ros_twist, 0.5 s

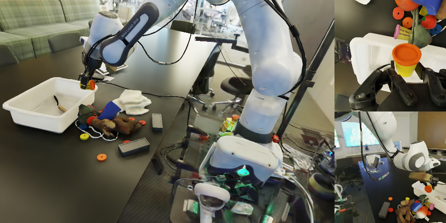R 735 -75 179, 38 -3 -92, -27 95 -14, 43. Camera 182 641 604, 17 -83 -52, -95 -28 14

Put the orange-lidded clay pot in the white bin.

twist: {linear: {x: 0.110, y: -0.045, z: -0.016}, angular: {x: 0.05, y: 0.01, z: -0.16}}
gripper: {position: 0.003}
